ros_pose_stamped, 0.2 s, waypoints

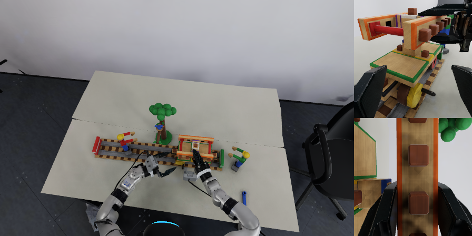R 400 -80 146, 88 48 -2, 3 -1 100, 31. L 364 20 121, 48 -88 -1, -88 -48 1, 70. Camera 49 -21 1073, 49 3 -87, 9 -100 1
right_pose: {position: {x: 0.3999, y: -0.0803, z: 0.1461}, orientation: {x: 0.370, y: 0.609, z: 0.608, w: 0.350}}
right_gripper: {position: 0.0313}
left_pose: {position: {x: 0.3639, y: 0.0201, z: 0.1209}, orientation: {x: 0.613, y: -0.360, z: 0.602, w: 0.363}}
left_gripper: {position: 0.0698}

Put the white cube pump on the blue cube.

right_pose: {position: {x: 0.4023, y: -0.0813, z: 0.1472}, orientation: {x: 0.362, y: 0.605, z: 0.612, w: 0.358}}
right_gripper: {position: 0.0000}
left_pose: {position: {x: 0.3639, y: 0.0200, z: 0.1208}, orientation: {x: 0.613, y: -0.360, z: 0.602, w: 0.363}}
